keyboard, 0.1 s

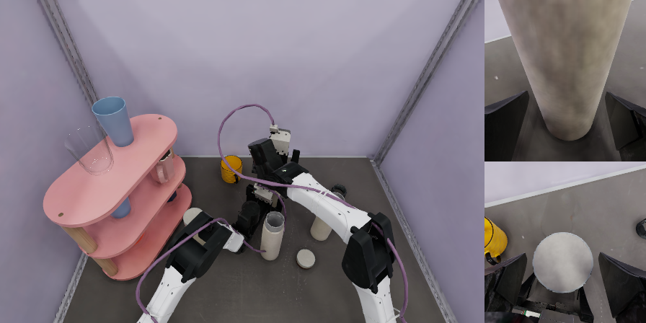R 128 658 585, 28 44 85, 96 -5 -29, 88. L 123 818 577, 51 1 86, 86 0 -51, 88. Camera 866, 1 74 68, 100 -2 0

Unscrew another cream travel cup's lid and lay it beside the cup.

-
